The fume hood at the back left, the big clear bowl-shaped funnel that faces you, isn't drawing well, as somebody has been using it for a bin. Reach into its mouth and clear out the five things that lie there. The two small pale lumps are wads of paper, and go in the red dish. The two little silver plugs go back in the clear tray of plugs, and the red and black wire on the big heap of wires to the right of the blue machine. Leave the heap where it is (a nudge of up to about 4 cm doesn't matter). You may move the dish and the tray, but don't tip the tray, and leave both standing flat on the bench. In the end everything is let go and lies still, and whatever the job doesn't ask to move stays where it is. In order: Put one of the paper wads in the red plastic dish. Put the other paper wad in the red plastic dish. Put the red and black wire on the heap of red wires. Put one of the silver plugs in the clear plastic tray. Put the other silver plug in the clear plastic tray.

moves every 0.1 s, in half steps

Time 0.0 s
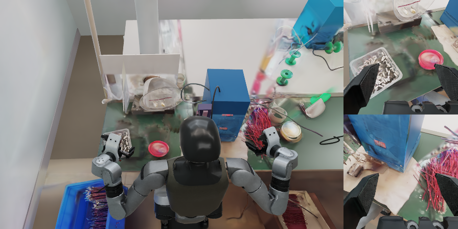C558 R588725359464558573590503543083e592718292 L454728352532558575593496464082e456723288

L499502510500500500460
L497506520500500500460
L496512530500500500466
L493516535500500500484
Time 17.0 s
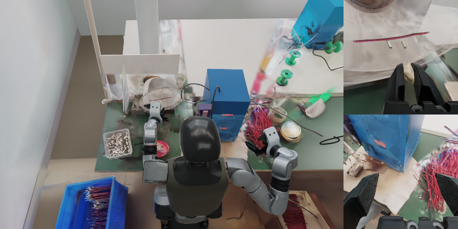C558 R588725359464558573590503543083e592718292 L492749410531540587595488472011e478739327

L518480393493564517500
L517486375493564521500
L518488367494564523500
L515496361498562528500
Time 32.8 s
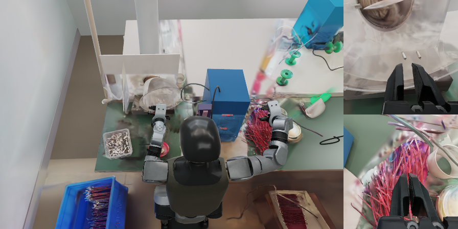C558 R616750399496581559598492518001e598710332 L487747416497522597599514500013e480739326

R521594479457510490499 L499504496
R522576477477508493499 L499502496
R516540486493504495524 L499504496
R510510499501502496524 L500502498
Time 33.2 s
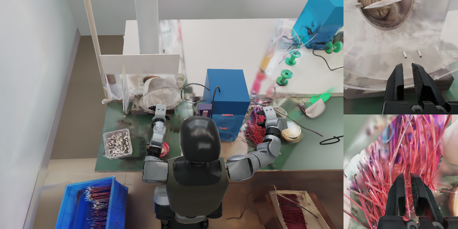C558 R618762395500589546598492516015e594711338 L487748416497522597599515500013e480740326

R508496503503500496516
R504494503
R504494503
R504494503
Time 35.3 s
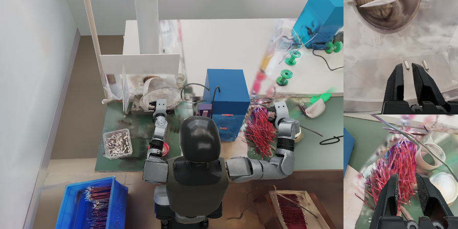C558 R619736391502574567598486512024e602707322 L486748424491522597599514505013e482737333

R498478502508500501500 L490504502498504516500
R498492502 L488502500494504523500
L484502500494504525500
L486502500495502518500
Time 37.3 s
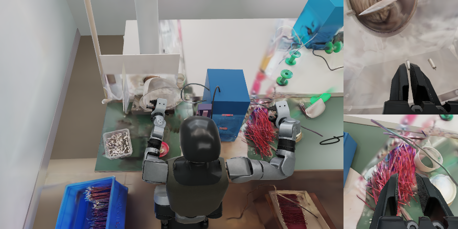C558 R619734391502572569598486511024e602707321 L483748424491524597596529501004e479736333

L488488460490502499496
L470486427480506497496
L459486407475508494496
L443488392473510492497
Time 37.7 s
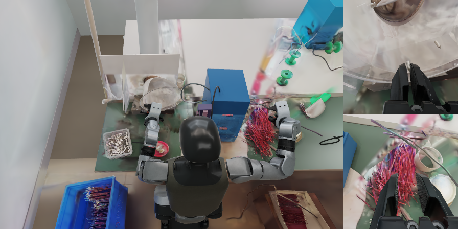C558 R619734391502572569598486511024e602707321 L476746411494536593595529495004e472738324

L424498388471506492497
L414506388473506492497
L430498397479512489497
L422506397479510491497
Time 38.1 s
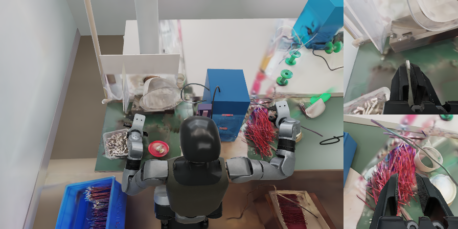C558 R619734391502572569598486511024e602707321 L459750389495554584596526489004e461734310

L420508401479510491497
L424514414479510491497
L426520424479510491497
L445526445483506491497
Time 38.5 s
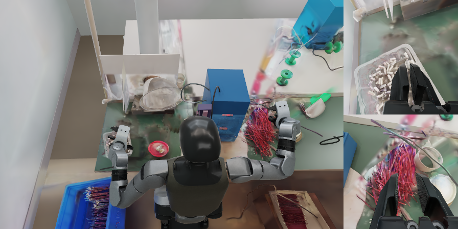C558 R619734391502572569598486511024e602707321 L445755373500567574596521481004e455727297

L461524462491504493497
L482512483
L491502493
L496496497
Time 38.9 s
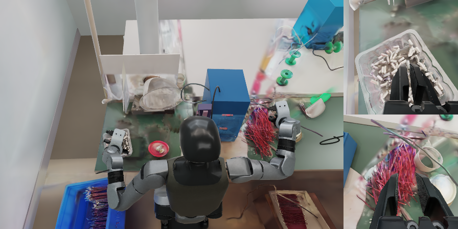C558 R619734391502572569598486511024e602707321 L442757370504570572596517479004e454725295

L498496498
L498496498
L498496498
L498496498
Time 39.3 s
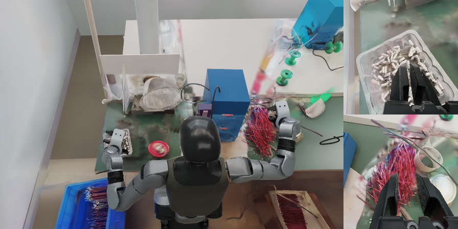C558 R619734391502572569598486511024e602707321 L441757370504569572596517479004e454725295

hold
hold
hold
hold
L500516498
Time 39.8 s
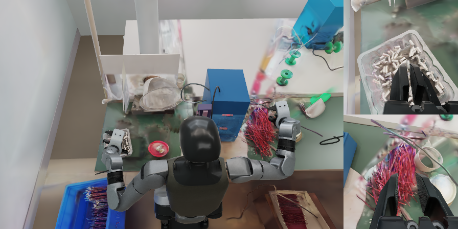C558 R619734391502572569598486511024e602707321 L441757369504569572596517479004e454725294

L496532497
L496542497
L494540497
L498524500499500504514
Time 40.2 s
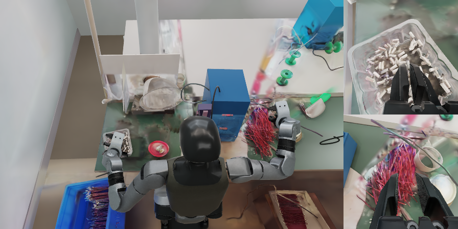C558 R619734391502572569598486511024e602707321 L441763369504569572596516479005e456726294

L500512502500500502509
L502504502500500502505
hold
hold
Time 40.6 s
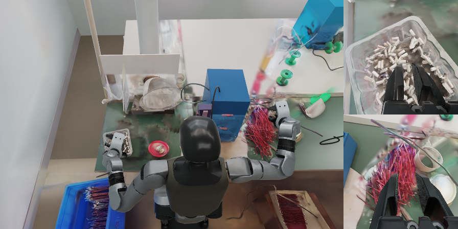C558 R619734391502572569598486511024e602707321 L441764369504569572596517479013e456727294

hold
L511478508505500497500
L520456513507498491500
L554436532515494482500
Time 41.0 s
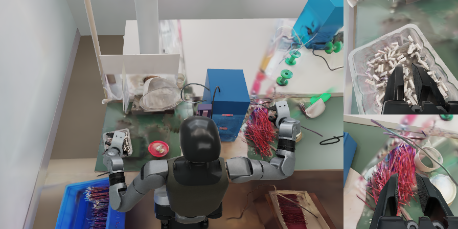C558 R619734391502572569598486511024e602707321 L443760370504567574597515480013e457728295

L584430549522492475500
L608438565524490471500
L617450570522490473500
L626466577522492475500
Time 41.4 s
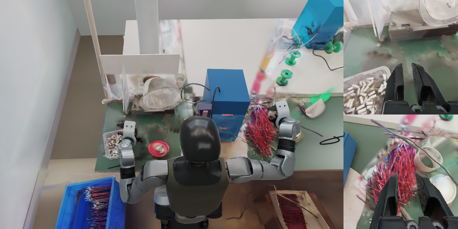C558 R619734391502572569598486511024e602707321 L461748384508552585599501489013e464736305

L630476580519494479500
L625484587523494479500
L619486595525494481500
L604496600529494480500
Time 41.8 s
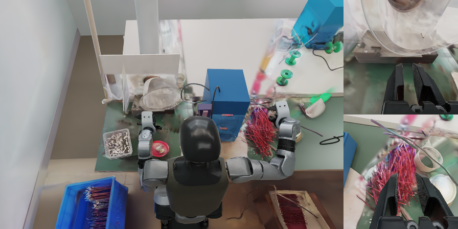C558 R619734391502572569598486511024e602707321 L481745400509538592599488495013e478741317

L594496605535494479500
L564500588528496486500
L544500569519498493500
L527498538510502498500
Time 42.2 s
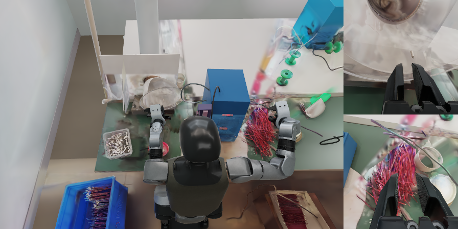C558 R619734391502572569598486511024e602707321 L489747414506524597598480498013e486741324

L522496517506504499500
L519490507504506501500
L521486505504506501500
L521484505504506499500
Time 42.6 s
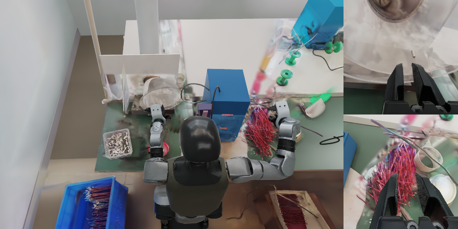C558 R619734391502572569598486511024e602707321 L489748415506524597598480499013e487740325

L522486503504506499500
L518488503504506499500
L514490502
L508492501
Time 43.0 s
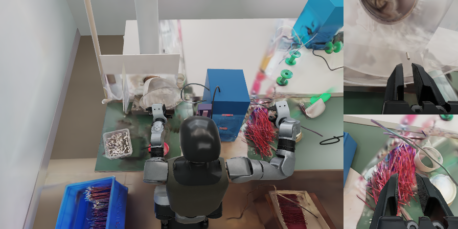C558 R619734391502572569598486511024e602707321 L491747416508523597598480496013e487740325

L504496501
hold
hold
hold
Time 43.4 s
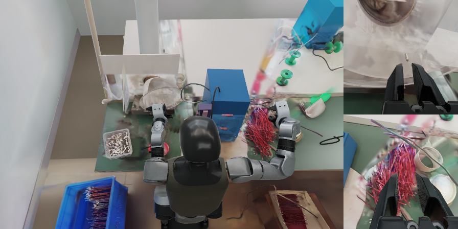C558 R619734391502572569598486511024e602707321 L491746416508522597598480496013e487740326

hold
L500500512
L500498526
L501508536
L497520536
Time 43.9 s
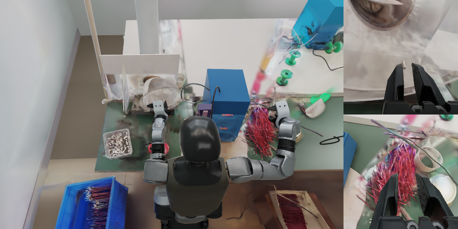C558 R619734391502572569598486511024e602707321 L493745421510521597598479495013e488739329

L498526526
L496526516
L495516507
L497512504
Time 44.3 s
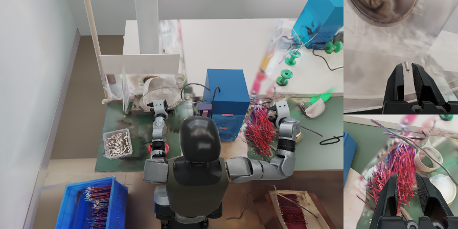C558 R619734391502572569598486511024e602707321 L493748423509520597598479495013e488738332

L498510502
L498510500
L498510500495498503488
L498510500495498503488
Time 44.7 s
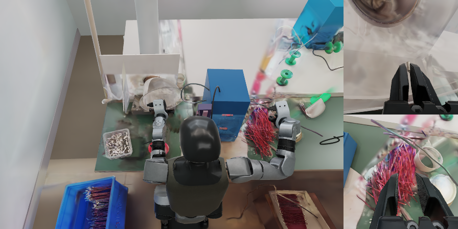C558 R619734391502572569598486511024e602707321 L492748424508520598598480496004e488738332

L502508500
L502508498
L502508498
L502508498
L502508498
L500506498
L500506498
L500506498
L489496478491502503497
L480488457487504506497
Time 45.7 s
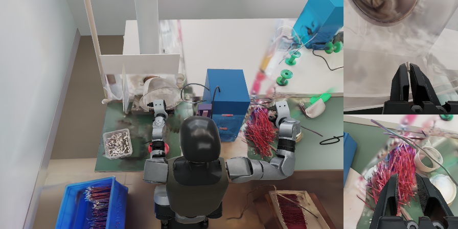C558 R619734391502572569598486511024e602707321 L491749422508525597598482496004e486738331

L449484424480506513497
L423476406477506517497
L406470397479508517497
L398480394480508515497
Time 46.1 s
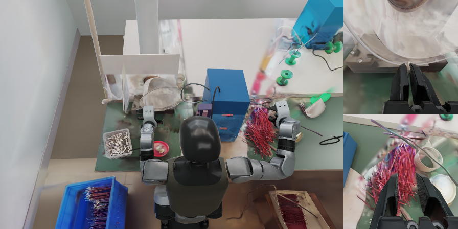C558 R619734391502572569598486511024e602707321 L477749404508542590600493495004e476740321

L392488395480508513497
L390494397482508511497
L385500400482506513497
L383504404482506515497
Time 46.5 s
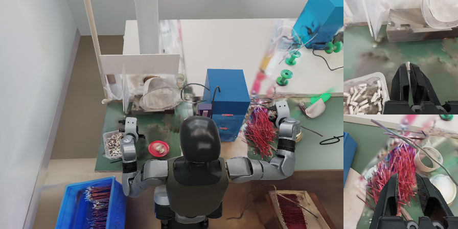C558 R619734391502572569598486511024e602707321 L457752384508558581600500490004e462735308

L386508412481506517497
L388514421481506517497
L415516443488504514497
L435514462494502513497
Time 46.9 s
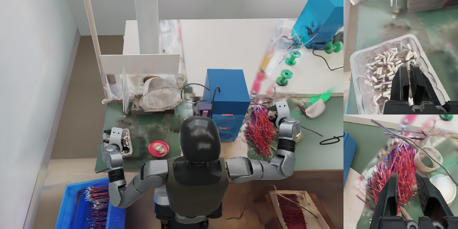C558 R619734391502572569598486511024e602707321 L442757370507570572599505486004e455727298

L460502484501500510497
L471492494503500509497
L480484499505498507497
L482484499505498507497
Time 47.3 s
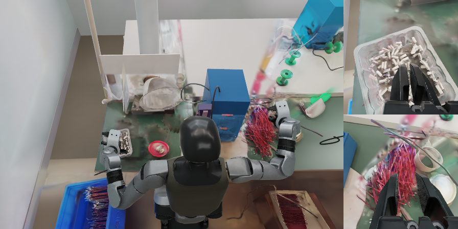C558 R619734391502572569598486511024e602707321 L440759369507570571599506485004e455727296

L482484499505498507497
L482484499505498507497
L488486500503500507497
L492492501
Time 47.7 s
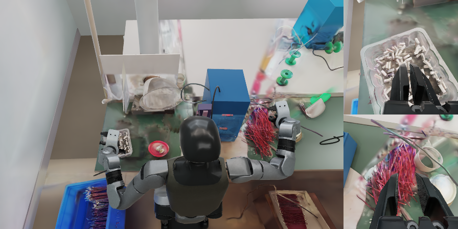C558 R619734391502572569598486511024e602707321 L438757369505570572599508485004e455726296

L496496499
hold
hold
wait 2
L500516500
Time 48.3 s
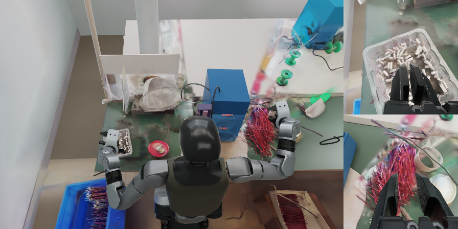C558 R619734391502572569598486511024e602707321 L438757369504569572598510485004e455726296

L498532500
L500542500
L500540500
L500524502500500500514
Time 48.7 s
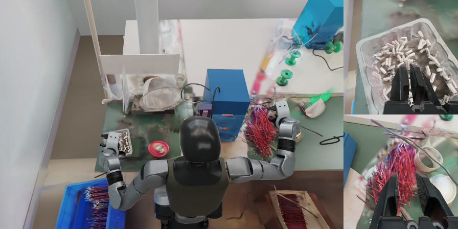C558 R619734391502572569598486511024e602707321 L437763368504569572598509485005e456728296

L502512502500500498509
L504504503500500498505
L504504503
L504502503
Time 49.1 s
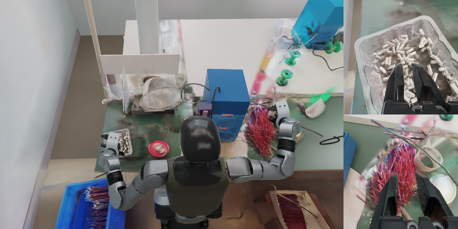C558 R619734391502572569598486511024e602707321 L437763369504569572598509485012e456728296

L504502503
L502484500
L500466502
L487432504
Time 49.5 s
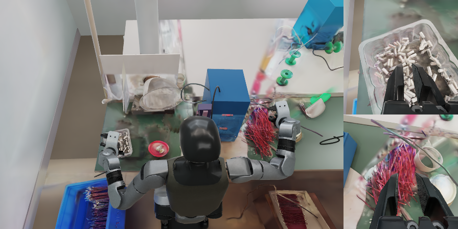C558 R619734391502572569598486511024e602707321 L436760369504570571598510485012e455726297

L478412509
L466410513
L459418514
L460442510
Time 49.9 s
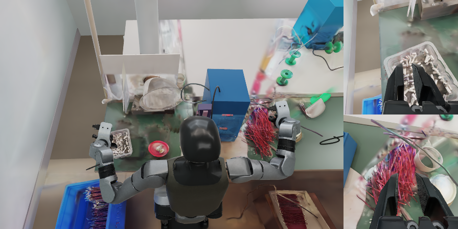C558 R619734391502572569598486511024e602707321 L430745372504570572598511484012e449720300

L465460507
L479480503
L490488501
L498494502
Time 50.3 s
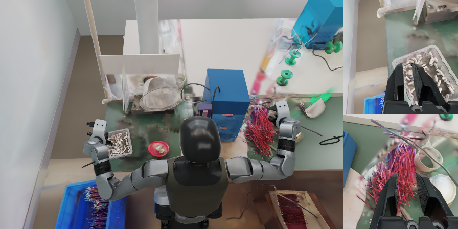C558 R619734391502572569598486511024e602707321 L427742372504570571598509486012e447717302

L498494502
L498494502
L500494502
L500494502
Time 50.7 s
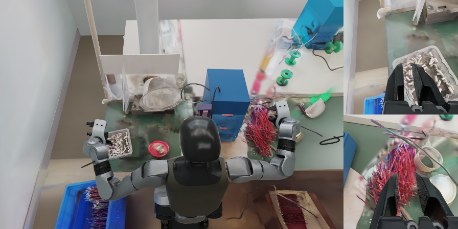C558 R619734391502572569598486511024e602707321 L427742372504570572599509486012e446717302

L500496502
hold
hold
hold
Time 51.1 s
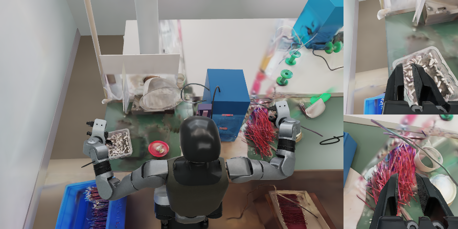C558 R619734391502572569598486511024e602707321 L427741372504569572599509486012e446717302

hold
hold
hold
hold
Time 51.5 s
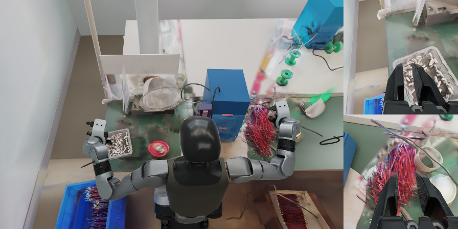C558 R619734391502572569598486511024e602707321 L427741372504569572599509486012e446717302

hold
hold
hold
hold
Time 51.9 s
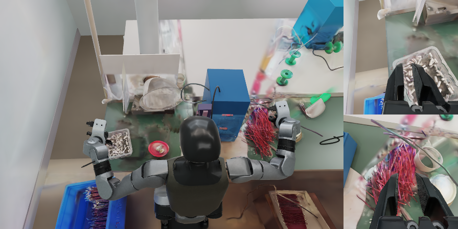C558 R619734391502572569598486511024e602707321 L427741372504569572599509486012e446717302

done
